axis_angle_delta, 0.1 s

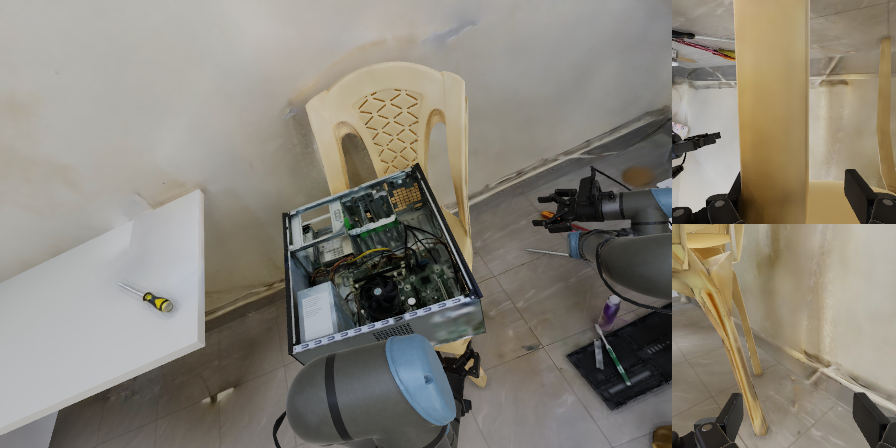R 760 -318 338, 48 83 -28, 87 -50 0, 88. L 436 16 295, 93 -32 -15, 31 94 -10, 76. Camera -2 -10 1349, 66 24 -71, -5 -93 -35

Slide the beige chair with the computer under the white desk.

right position: 0.0 0.0 0.0
left position: 0.0 0.5 0.1; rotation: 0.10 -0.23 -0.97 0.2; gripper: 7.6
